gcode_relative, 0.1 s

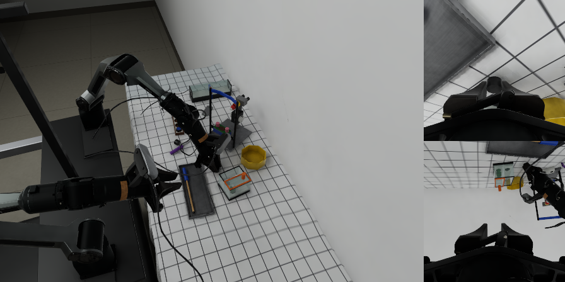R 231 -253 243, 89 20 -42, -18 98 9, 23. L 402 -68 21, 35 -35 -87, 71 71 0, 21. Camera 199 -694 836, 20 67 -72, 96 -28 0

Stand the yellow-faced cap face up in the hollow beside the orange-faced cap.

T1 G91 G1 X0.0 Y0.0 Z0.0 A0.0 B0.0 C0.0 S23.7
T2 G91 G1 X-0.4 Y0.2 Z7.2 A0.0 B0.0 C0.0 S0.0
